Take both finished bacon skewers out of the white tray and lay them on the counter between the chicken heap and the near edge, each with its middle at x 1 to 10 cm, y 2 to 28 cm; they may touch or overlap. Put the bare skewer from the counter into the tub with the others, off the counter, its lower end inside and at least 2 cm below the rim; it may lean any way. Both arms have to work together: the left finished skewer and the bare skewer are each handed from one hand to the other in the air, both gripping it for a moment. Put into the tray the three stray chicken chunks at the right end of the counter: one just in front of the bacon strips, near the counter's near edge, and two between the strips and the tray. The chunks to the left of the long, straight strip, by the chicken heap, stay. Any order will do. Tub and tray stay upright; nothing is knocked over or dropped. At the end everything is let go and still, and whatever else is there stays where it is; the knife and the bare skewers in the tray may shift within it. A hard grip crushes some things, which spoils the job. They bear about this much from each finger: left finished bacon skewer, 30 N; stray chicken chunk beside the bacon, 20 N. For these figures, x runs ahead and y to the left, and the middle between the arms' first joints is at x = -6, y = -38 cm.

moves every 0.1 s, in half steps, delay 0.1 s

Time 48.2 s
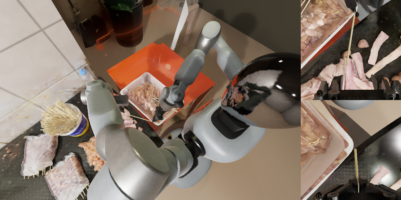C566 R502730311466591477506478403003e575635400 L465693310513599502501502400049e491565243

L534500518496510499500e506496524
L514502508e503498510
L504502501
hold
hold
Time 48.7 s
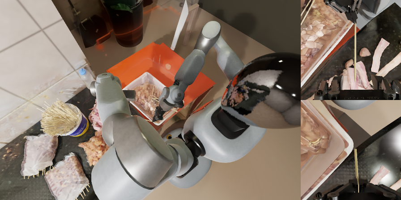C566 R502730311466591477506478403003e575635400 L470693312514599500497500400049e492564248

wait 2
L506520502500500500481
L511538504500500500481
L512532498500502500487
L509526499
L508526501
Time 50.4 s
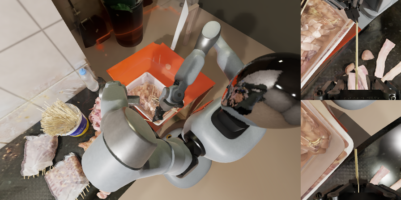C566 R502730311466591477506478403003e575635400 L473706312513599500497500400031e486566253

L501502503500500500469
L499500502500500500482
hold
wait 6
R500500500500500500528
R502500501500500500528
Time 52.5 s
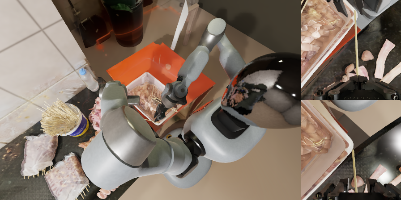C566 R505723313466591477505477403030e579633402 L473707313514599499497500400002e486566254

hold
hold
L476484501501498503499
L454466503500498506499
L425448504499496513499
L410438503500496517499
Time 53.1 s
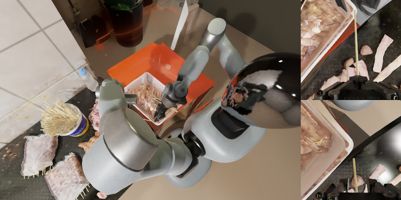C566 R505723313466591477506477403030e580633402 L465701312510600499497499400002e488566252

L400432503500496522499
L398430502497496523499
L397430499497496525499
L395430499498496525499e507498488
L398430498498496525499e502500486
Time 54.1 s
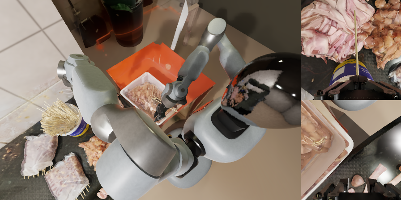C566 R505723313466591477506478403030e580633402 L415667311468595494505495400002e493563251

L407436495497494523499e481508503
L413440502500496522499
L419444498498496521499
L422448495499496519499
L428456497498498514499
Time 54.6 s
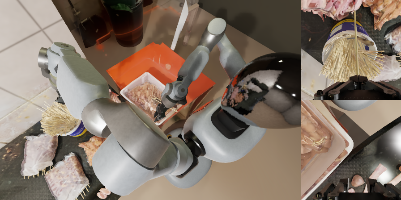C566 R505723313466591477506478403030e580633402 L394652311451587491509495401002e490564254

L432462497499498513499
L434470497499496513499e471514508
L436476494498496510499e467516506
L442486498
L449486499500500504499
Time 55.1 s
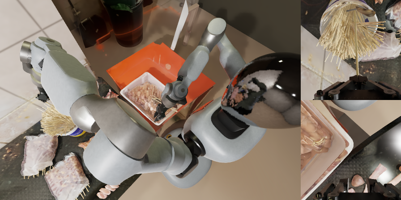C566 R505723313466591477506478403030e580633402 L379645310444582488511494401002e485567256

L464492498
L472494495
L472496495
L472496495499498502499
L483498495
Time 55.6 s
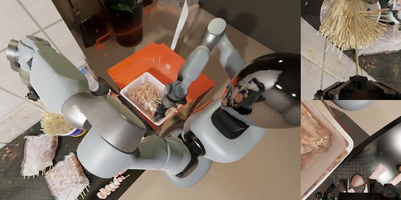C566 R505723313466591477506478403030e580633402 L371644310443581489511494401002e481569259

L485498494
L483498495
L481498494
L483498495499498502499
L484498496
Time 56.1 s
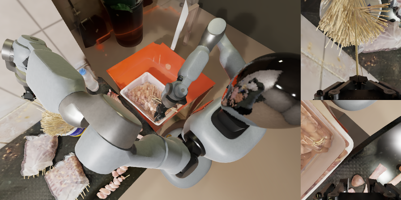C566 R505723313466591477506478403030e580633402 L368644310442581488512494401002e479570260

L484498496e488508493
L487498495e489506489
L494500498
hold
L497498497
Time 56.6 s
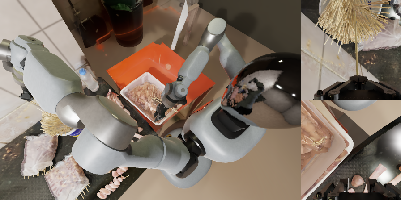C566 R505723313466591477506478403030e580632402 L366643310442580488512494401002e478571259

L497498497
L497498497
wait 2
R503500510e508492501
R509504536504500500500e526470504
R521508571508498501500e552442506
R534508598511498500500e578418505
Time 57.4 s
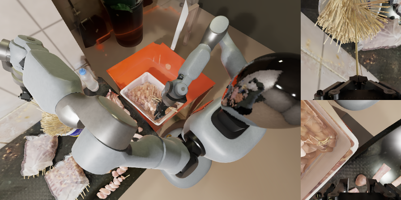C566 R506723319465591479507480402030e587626402 L366643310442580488512494401002e478571259

R551502620512500498500e600404497
R567492624510500497500e619400488
R580482618505502498500e633406476
R587474600499504497500e638420467
R590470577495506496500e635438459
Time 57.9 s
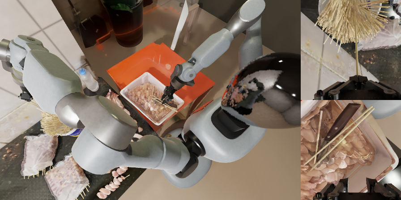C566 R522719348466592483508485402030e613605399 L366643310442580488512494401002e478571259

R582468553492506499500e620458458
R568470529491504501500e604474460
R553478513491504501500e577486469
R533488503494502500500e547494480
R515496500e518500492
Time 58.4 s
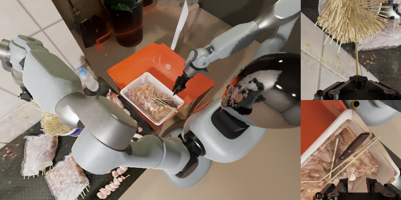C566 R537713355466591478506478403030e636597391 L366643310442580488512494401002e478571259

R505500498
R503502497
R501502496
R502502494
R502502494
R501500496
hold
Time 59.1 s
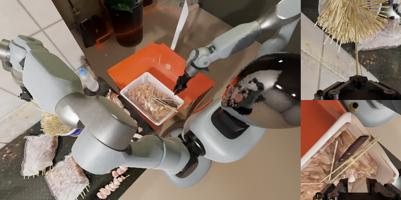C566 R538713355466591477506478403030e638597390 L366643310442580488512494401002e478571259

hold
L504524500
L507548499501500496499
L514566497501500492499
L512566496500500494499
L513568499
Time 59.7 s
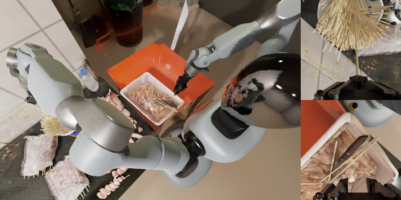C566 R538713355466591477505478403030e638597390 L367654309444582489512495401002e476573259

L514568497
L517568496
L515568495
L515570495
L515568495
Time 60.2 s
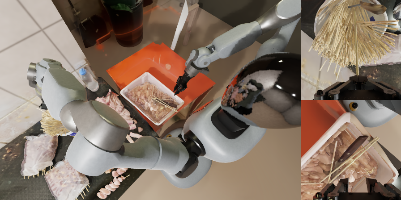C566 R538713355466591477505478403030e638597390 L370670309444582489512495401002e473575259

L514568497
L514568497
L515568495
L515566495
L512556496
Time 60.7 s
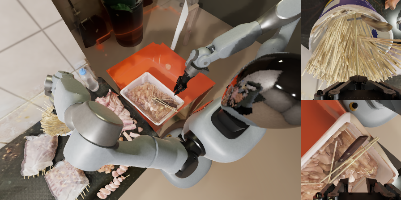C566 R538713355466591477505478403030e638597390 L372686308444582489512495401002e469578261

L512548498
L509538499
L509534499
L506518500501500498532
L504508501501500498532
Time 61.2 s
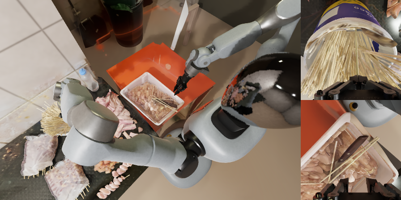C566 R538713355466591477505478403030e638597390 L374695307445582488512494401009e467580263

L503502503500502500524
L501500503500502500507
L509488504
L516474504
L521458506
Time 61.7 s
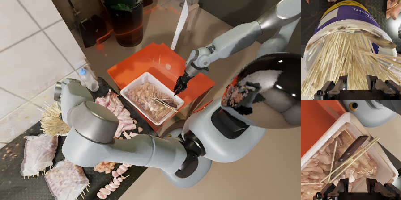C566 R538713355466591477505478403030e638597390 L375693307445583489512494401032e468579261

L525452508
L528448511
L529448509
L519468507
L507490505
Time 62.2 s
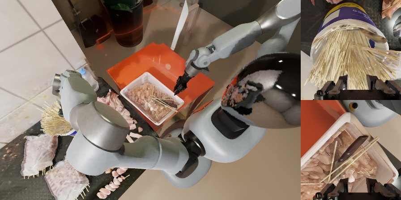C566 R538713355466591477505478403030e638597390 L380681309445582489512494401032e474574259

L504502500
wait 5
L507506505498504499500e500500504
L525528519493518497500e502500512
L550558535483538493500e502500522
L589592542473554487500e500502532
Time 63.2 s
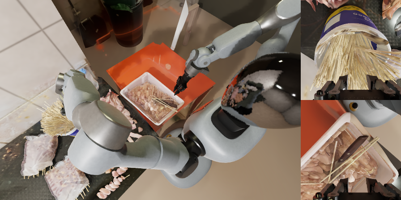C566 R538713355466591477505478403030e638597390 L384685312445583491502490401032e475573260

L629620539468568478500e501504539
L669642525463576470500e504504545
L703652493459580462500e503506546
L731648457456582454500e504508549
L745632411451578450500e506510550
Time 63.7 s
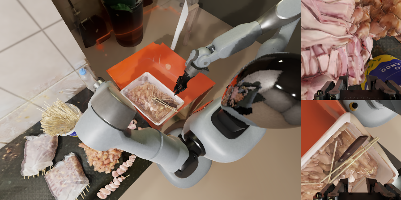C566 R538713355466591477505478403030e638597390 L429720316466594494430470436032e476575272

L742606375452572448500e504512549
L724574351451566450500e505512545
L692540340453556455500e505512541
L652514352460544460500e504510532
L607498384469532470500e504508523
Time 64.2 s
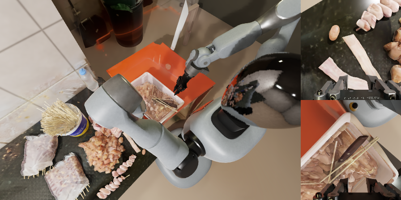C566 R538713355466591477505478403030e638597390 L481737280495594465400493495032e477577282

L561494430483518484500e503504514
L525498471494506493500e500502504
L507500494
hold
hold
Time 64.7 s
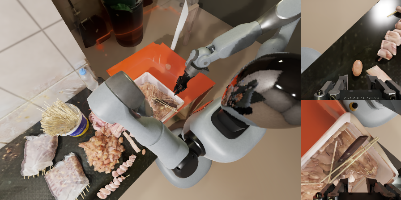C566 R538713355466591477505478403030e638597390 L489736271499591458400500503032e477579285

hold
L499520491500502500500
L497540480500504500500
L499548471498504499500
L501548470498504499500
L501542477e458550513
L500534483e459542501
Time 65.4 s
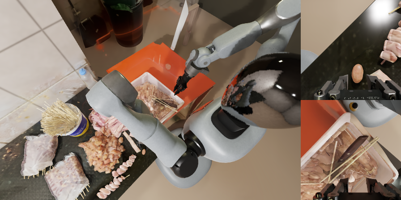C566 R538713355466591477505478403030e638597390 L488746266497591458400500507032e471587292

L500528489
L499526491
L498516495500502500493
L498506499500502500493
L497502501502500501486e490504487
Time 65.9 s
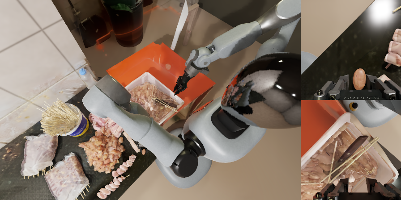C566 R538713355466591477505478403030e638597390 L488752263497590458400501507027e465595293

L497502501502500501486e490502487
L502500501500500500486
L502500501500500500488
L500500500500500500489
L500500500500500500490
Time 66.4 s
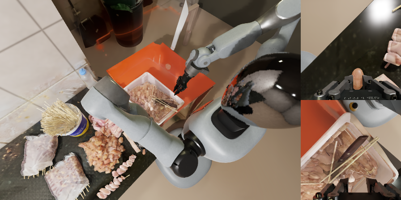C566 R538713355466591477505478403030e638597390 L488752264497591458400500507015e465594292

L502490505500500500494
L504480512500500500494
L506466517500500500494
L506456517
L504450510
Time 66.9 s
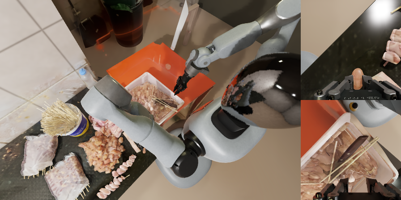C566 R538713355466591477505478403030e638597390 L489747266497590457400500507015e467590290

L504446501
L504468500
L503492499
hold
hold
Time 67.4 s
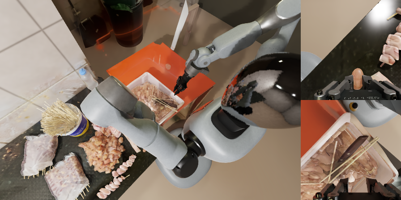C566 R538713355466591477505478403030e638597390 L489739267497591458400500507015e473581284

L510498523504494500490
L517498548509490499490
L514498568512490503490
L515498571514488503490
L514500572514490503490
L515498571512490503490
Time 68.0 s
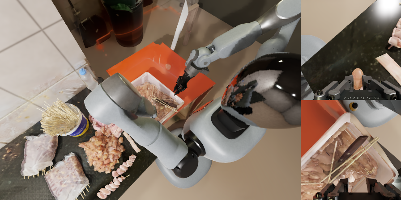C566 R538713355466591477505478403030e638597390 L495738281501594466400499496015e475580285

L515498571514490503490e496502499
L514498572514488503490e487508495
L521498571513488501490
L518500572513488501490
L517498571512488503490e490512504
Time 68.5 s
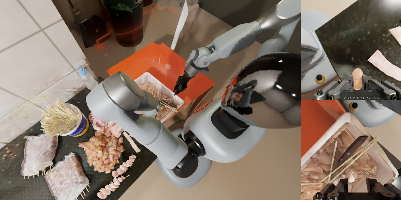C566 R538713355466591477505478403030e638597390 L500738298503597477401499485015e475581287

L515498571512490503490e480518501
L520498573513490501490
L519498570513488501490
L517498571512490503490e487520512
L517498569510490502490e477526510
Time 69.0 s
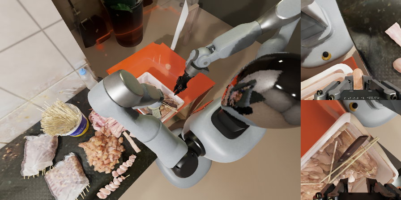C566 R538713355466591477505478403030e638597390 L504738314502599486403499476015e474583290

L521508571511490500490
L517518569510492502490
L513538553506494502490e475554540
L510552541e461572538
L510560530
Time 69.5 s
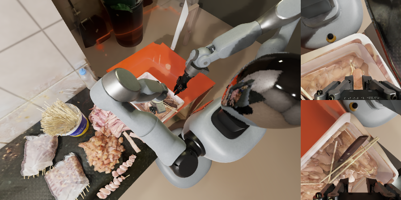C566 R538713355466591477505478403030e638597390 L509745329502600493405500469015e470594298

L506560528
L504550521e474562522
L500538515e465562507
L502520512503498499515
L499506508503498499515
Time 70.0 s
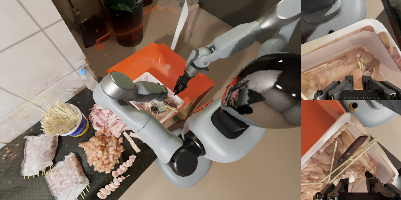C566 R538713355466591477505478403030e638597390 L510756333502600493405500469016e464608304

L499500504501500498511
Le488512493
L496474500e484496476
L496448500
L493428497
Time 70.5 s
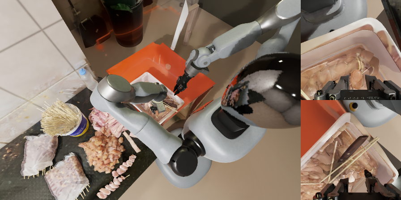C566 R538713355466591477505478403030e638597390 L510751333503600494405501469028e462607300

L489418489
L486426488
L486436488
L492466493
L498490499
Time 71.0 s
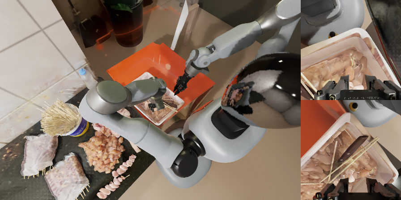C566 R538713355466591477505478403030e638597390 L507735331503600494405501469028e461596288

hold
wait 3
L480500496501496503500e496496488
L428500491504490506500e488488454
L375502473506482507500e478482416
L356506451507474505500e474484388
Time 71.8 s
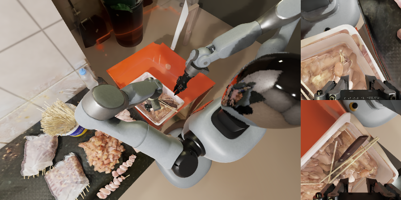C566 R538713355466591477505478403030e638597390 L493735329500600497407499463028e459594279

L369510434506474502500e477492385
L405510431503480499500e484498401
L447508450503486497500e490502434
L480504479501494498500e496500473
L496502494
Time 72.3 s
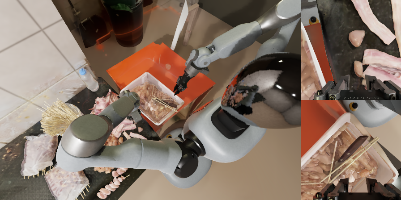C566 R538713355466591477505478403030e638597390 L472737317500600500414500450028e455593259

hold
hold
L497498503
L497498503
hold
hold
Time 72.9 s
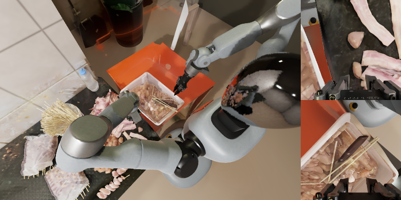C566 R538713355466591477505478403030e638597390 L472737316500600500414500449028e454594259

hold
L500522500
L500544500
L503550497
L503546499
L502540501
L502534501
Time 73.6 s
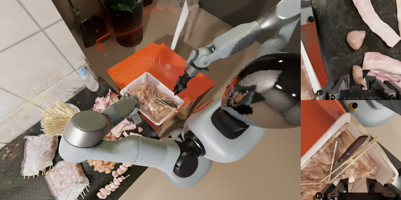C566 R538713355466591477505478403030e638597390 L472748316500600500414500449028e451599264

L501524503
L500518500
L500510500502500501494
L500504500500500500494
L503502499501500498489
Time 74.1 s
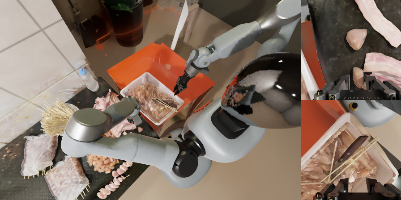C566 R538713355466591477505478403030e638597390 L472752316500600500414500449024e450602267

L503502499500500500489
L501500498500500500489
L503500497500500500493
L503500499500500500495
hold
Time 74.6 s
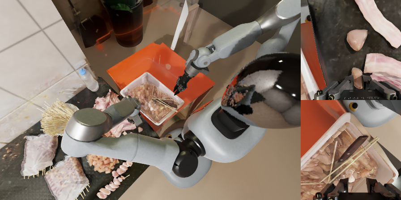C566 R538713355466591477505478403030e638597390 L472752317500600500414500449014e450602268

L507500499
L515500500500500500506
L521498502
L521498502
L521496502
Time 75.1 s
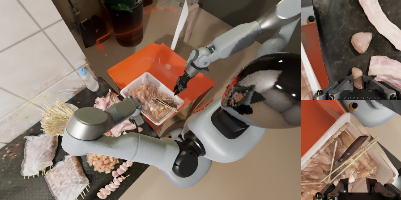C566 R538713355466591477505478403030e638597390 L475752317500600501414500449014e451602268

L522494500
L515476500
L510460502
L509444504
L512436503
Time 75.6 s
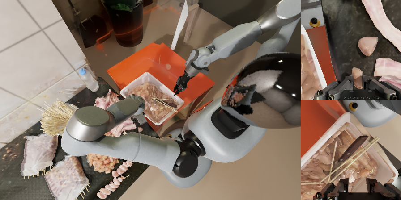C566 R538713355466591477505478403030e638597390 L479744316500600500414500449014e453598267

L507460503
L503488503
hold
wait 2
L509496516495498496500
L518494535491494494500
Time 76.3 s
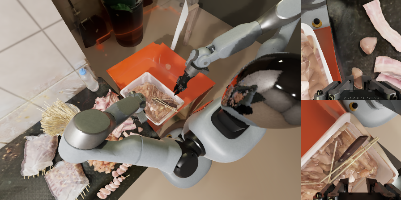C566 R538713355466591477505478403030e638597390 L481739317502600498414501449014e455594266

L513492555493494497500
L515494558493496497500
L518496563496496499500
L519496566498496499500
L520498564498498499500
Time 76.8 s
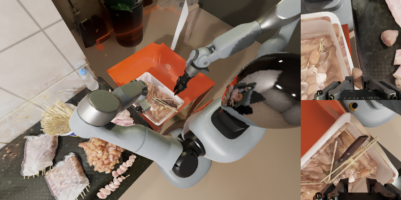C566 R538713355466591477505478403030e638597390 L487738331506600492417500445014e460594281

L519500566498498499500
L518514561
L517526559500500500500
L515542543
L509550536
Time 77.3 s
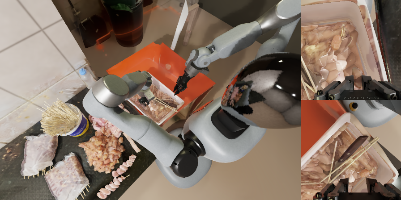C566 R538713355466591477505478403030e638597390 L493743344506599491417500444014e463600295

L507556526e483560532
L506558524e479564526
L506546517
L503534514
L502516512500498500532
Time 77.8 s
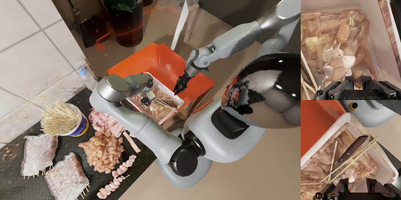C566 R538713355466591477505478403030e638597390 L494755348506599490417500444014e461611302

L500506506500498500532e485522494
L498500506500500500522e485516490
L501502503501500498506
L497474503
L496450500
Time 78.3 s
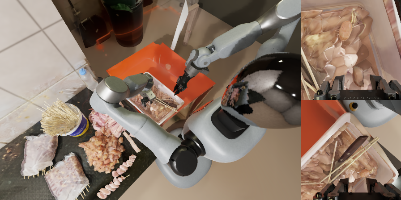C566 R538713355466591477505478403030e638597390 L494754349507599490417500444045e460611300

L489428496
L489418489
L487426490
L487438490
L493468491
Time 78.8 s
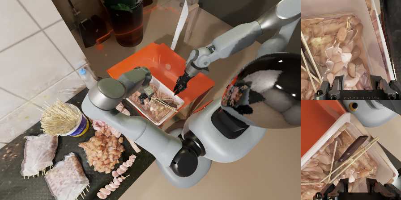C566 R538713355466591477505478403030e638597390 L491736347507599490417500444045e459602292

L497490497e492502488
hold
hold
hold
hold
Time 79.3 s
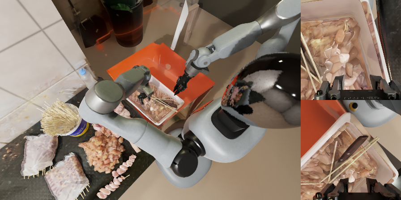C566 R538713355466591477505478403030e638597390 L491735346507599490417500444045e458600285

L482500480500498504500e494496483
L441502427499496508500e482482437
L415504362498492510500e472472383
L434510320500490506500e469478345
L489514319501494496500e477492342
L536516351502496490500e485506365
